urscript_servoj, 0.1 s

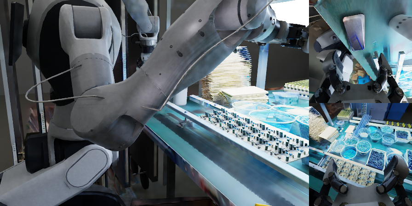R joints -93 -37 134 -109 -11 -24 65, 454 -448 326, 90 36 -24, 37 -93 0, 126. L joints -62 -82 96 -116 -141 30 -21, 345 303 153, 1 1 -100, 93 -35 0, 97. Camera -72 -983 334, 32 92 -23, 94 -33 0
servoj([-1.6168, -0.6445, 2.3383, -1.9057, -0.1964, -0.4118, 1.1287]) # right
rq_move(0) # right
servoj([-1.0821, -1.4303, 1.6841, -2.0296, -2.4649, 0.5234, -0.3683]) # left
rq_move(58) # left

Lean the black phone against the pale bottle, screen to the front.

servoj([-1.0618, -1.4064, 1.7002, -2.0502, -2.4676, 0.4897, -0.3606]) # left
rq_move(57) # left
